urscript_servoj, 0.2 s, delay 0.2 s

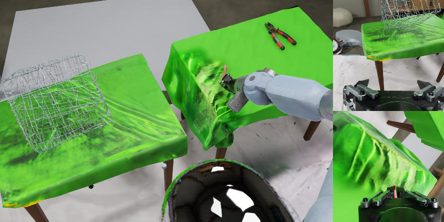R joints 28 39 -95 68 -10 -4 -12, 711 -411 27, 70 0 -71, 60 54 59, 8. L joints 110 -78 -73 -136 -17 34 39, 301 346 108, 79 -18 -59, -24 -97 -3, 103. Camera -79 106 1136, 55 -21 -81, -36 -93 0
servoj([0.4972, 0.6873, -1.6660, 1.1920, -0.1752, -0.0754, -0.2155]) # right
rq_move(236) # right
servoj([1.9280, -1.3530, -1.2751, -2.3719, -0.2950, 0.5939, 0.6794]) # left
rq_move(0) # left

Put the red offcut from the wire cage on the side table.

servoj([0.4843, 0.6954, -1.6651, 1.1797, -0.1744, -0.0791, -0.2022]) # right
rq_move(204) # right
